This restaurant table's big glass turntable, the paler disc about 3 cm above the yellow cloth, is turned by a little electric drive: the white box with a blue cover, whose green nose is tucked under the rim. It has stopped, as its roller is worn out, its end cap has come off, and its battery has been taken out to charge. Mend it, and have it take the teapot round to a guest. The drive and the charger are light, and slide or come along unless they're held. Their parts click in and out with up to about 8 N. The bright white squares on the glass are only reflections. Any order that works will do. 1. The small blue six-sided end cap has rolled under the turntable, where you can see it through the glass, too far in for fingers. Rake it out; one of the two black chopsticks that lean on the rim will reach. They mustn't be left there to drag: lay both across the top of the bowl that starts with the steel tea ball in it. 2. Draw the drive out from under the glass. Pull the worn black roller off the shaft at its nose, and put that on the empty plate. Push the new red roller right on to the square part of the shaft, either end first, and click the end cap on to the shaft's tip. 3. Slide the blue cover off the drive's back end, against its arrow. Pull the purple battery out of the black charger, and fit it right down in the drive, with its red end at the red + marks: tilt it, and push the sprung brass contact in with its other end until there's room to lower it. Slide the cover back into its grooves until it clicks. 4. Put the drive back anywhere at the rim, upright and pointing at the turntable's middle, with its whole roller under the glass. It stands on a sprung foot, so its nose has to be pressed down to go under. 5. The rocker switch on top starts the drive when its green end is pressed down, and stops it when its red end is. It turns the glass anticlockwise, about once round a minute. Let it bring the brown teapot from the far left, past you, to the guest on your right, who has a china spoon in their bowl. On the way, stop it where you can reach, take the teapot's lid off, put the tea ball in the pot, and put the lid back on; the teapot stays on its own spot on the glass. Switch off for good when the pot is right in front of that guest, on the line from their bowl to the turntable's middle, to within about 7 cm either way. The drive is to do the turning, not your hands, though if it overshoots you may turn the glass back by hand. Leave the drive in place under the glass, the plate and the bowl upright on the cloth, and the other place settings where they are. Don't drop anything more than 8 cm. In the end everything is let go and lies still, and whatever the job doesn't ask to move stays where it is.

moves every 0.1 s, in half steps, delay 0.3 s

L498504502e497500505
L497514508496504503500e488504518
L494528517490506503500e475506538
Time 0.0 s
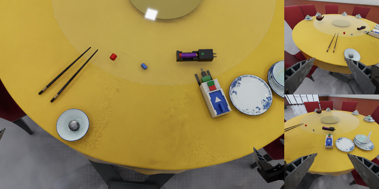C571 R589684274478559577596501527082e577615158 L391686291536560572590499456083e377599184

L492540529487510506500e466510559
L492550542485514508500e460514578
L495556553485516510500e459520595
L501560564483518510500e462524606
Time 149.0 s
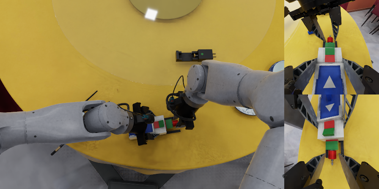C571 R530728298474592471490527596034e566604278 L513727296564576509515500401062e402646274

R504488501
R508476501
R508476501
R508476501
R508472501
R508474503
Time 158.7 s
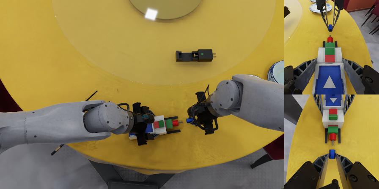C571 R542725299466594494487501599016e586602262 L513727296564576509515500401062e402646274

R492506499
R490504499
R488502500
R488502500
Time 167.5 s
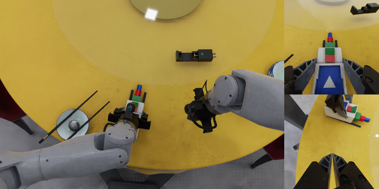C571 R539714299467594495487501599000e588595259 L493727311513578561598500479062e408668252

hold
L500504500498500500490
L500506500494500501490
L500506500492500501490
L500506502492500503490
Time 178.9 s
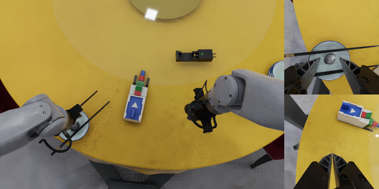C571 R539714299467594495487501599000e588595259 L438724298499599513577493564054e375637248

L500510500e501494510
L497506505
L499506504
L498508502
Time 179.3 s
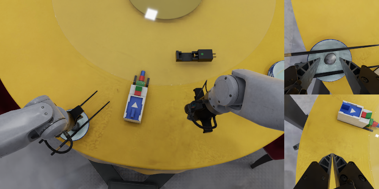C571 R539714299467594495487501599000e588595259 L438726297499599512577493564054e376637249

L500508502
L500510500
L500510500
L498510500
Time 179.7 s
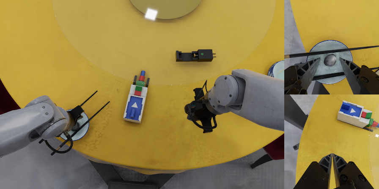C571 R539714299467594495487501599000e588595259 L438727298499599513577493564054e376637249

L500506500
hold
hold
hold
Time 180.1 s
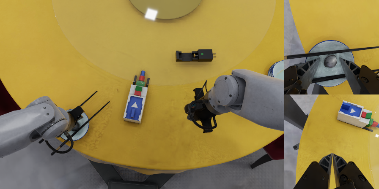C571 R539714299467594495487501599000e588595259 L438729298499599513577493564054e376637249

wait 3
R498502502500496498500e497502505
R493504507501486496500e490504514
R486508516505474491500e481510523
R475510524508464487500e474516532
R464514531512456484500e465522539
R451516539514448484500e458528546
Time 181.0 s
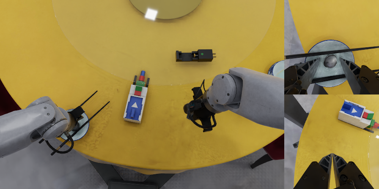C571 R538714300469595494480500598000e587596261 L438729298499599513577493564054e376638249

R440516547516444484500e452536547
R427514553518446485500e448542548
R415512554518448485500e444546544
R406508553520450487500e441550540
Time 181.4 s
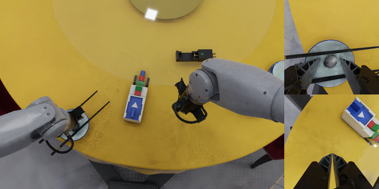C571 R532716308483599496449495586000e580601268 L438729298499599513577493564054e376638249

R400504552523456491500e444550534
R401500546521464493500e445548528
R407498539519472493500e448544521
R420496531516478496500e456538516
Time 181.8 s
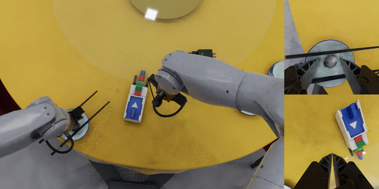C571 R517718321494600508421491560000e570609276 L438729298499599513577493564054e376638249

R436496521512484498500e467530511
R461496511506490499500e480518505
R482500502e492508501
R496502501
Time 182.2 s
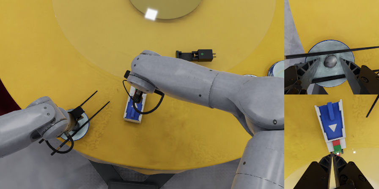C571 R501716329497598520410488543000e561617280 L438729298499599513577493564054e376638249

hold
hold
hold
R500506500
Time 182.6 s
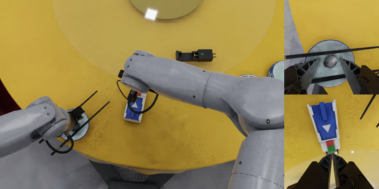C571 R498716330496597522409487540000e559619281 L438729298499599513577493564054e376638249

R500512500
R500514500
R500514498
R500512500
R498510500
R498508500
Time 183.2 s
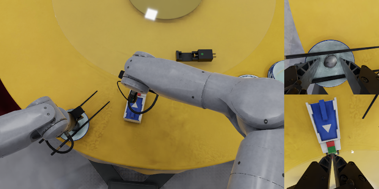C571 R498718330496598522409488540000e558620281 L438729298499599513577493564054e376638249

R500508500
R500510500
R500510500
R500510500
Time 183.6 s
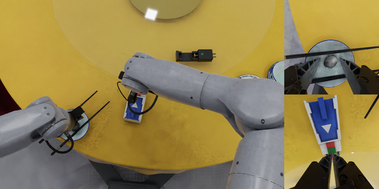C571 R498720330496598522409488540000e558621281 L438729298499599513577493564054e376638249

R500510500
R500510500
R500510498
R500512498
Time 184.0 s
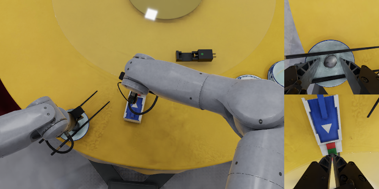C571 R498721331496598522409488540000e557622281 L438729298499599513577493564054e376638249

R500512498
R500508498
R499506496
R499504496
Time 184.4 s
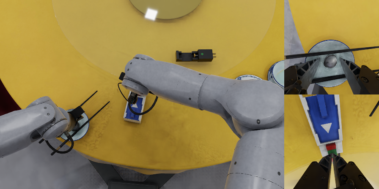C571 R498723331496597522409487540000e557622281 L438729298499599513577493564054e376638249

R499504496
R499504496
R499504496
R499504496
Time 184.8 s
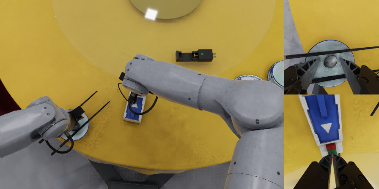C571 R498723331496597522409487540000e557623281 L438729298499599513577493564054e376638249

R499504496
R499504496
R499504496
R499504496
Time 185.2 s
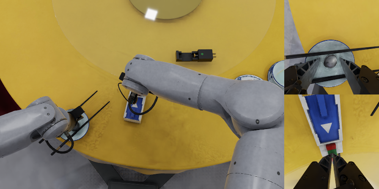C571 R498723331496597522409487540000e557623281 L438729298499599513577493564054e376638249

R499504496
R499504496
R499504496
R499504496
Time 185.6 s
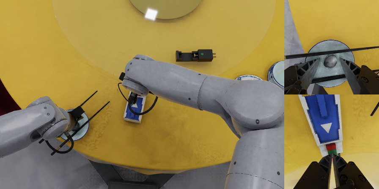C571 R498723331496597522409487540000e557623281 L438729298499599513577493564054e376638249

R499492496
R499480496
R500470498
R501476504
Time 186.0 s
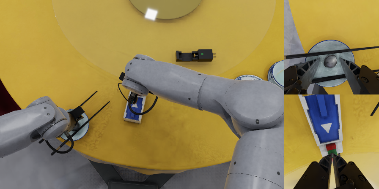C571 R498723331496597522409487540000e557622281 L438729298499599513577493564054e376638249

R498488502
R499496494
R499496492
R501498492
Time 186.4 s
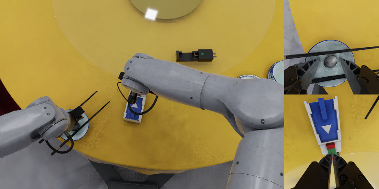C571 R498720330496598522409488539000e558621281 L438729298499599513577493564054e376638249

R501498494
R501498494
R501498496
R501498496
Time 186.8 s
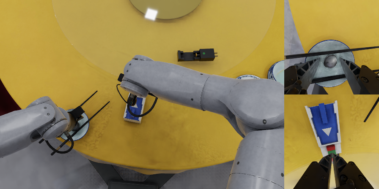C571 R497720328496598522409487539000e558621280 L438729298499599513577493564054e376638249

R499498494
R499498494
R501498492
R501500492
